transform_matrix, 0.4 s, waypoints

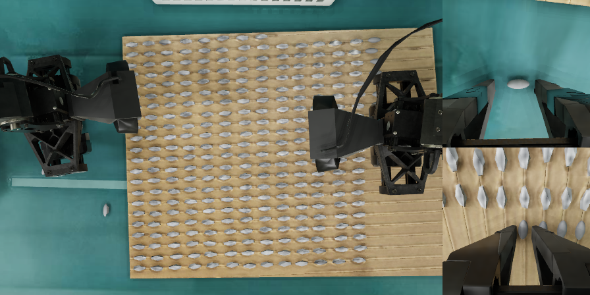R 46 -194 19, 2 -2 -100, 100 5 2, 7. L 63 242 13, -1 -1 -100, -98 -18 1, 29. Camera -5 10 686, 5 3 -100, 1 -100 -3
right matrix: -0.052 0.998 0.018 0.046 0.998 0.052 -0.020 -0.194 -0.020 0.017 -1.000 0.019; gripper: 0.007
left matrix: 0.182 -0.983 -0.006 0.063 -0.983 -0.182 -0.006 0.242 0.004 0.007 -1.000 0.013; gripper: 0.029

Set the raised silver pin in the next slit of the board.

right matrix: -0.059 0.998 0.016 0.046 0.998 0.059 -0.014 -0.194 -0.015 0.015 -1.000 0.018; gripper: 0.022
left matrix: 0.177 -0.984 -0.015 0.063 -0.984 -0.176 -0.006 0.239 0.003 0.016 -1.000 0.009; gripper: 0.019
